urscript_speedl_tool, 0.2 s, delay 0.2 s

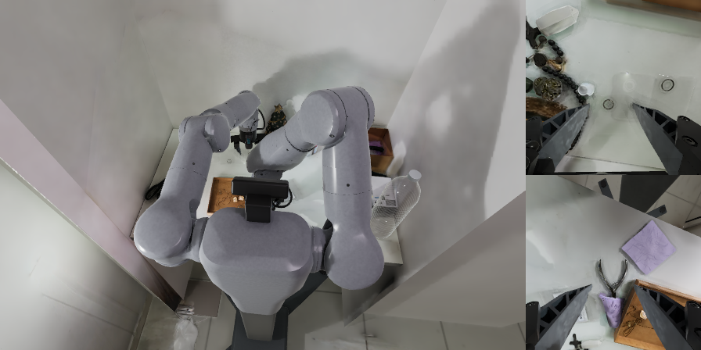R 11 884 512, 0 100 1, -97 0 -26, 62. L -59 932 818, 1 100 0, -99 1 -11, 68. Camera 944, 0 80 60, 100 0 0

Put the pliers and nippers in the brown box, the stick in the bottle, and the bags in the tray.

speedl(in_tool([0.007, -0.003, 0.070, 0.01, 0.00, -0.01]), a=5) # right
rq_move(41) # right
speedl(in_tool([-0.002, -0.002, 0.002, 0.00, 0.02, 0.00]), a=5) # left
rq_move(72) # left
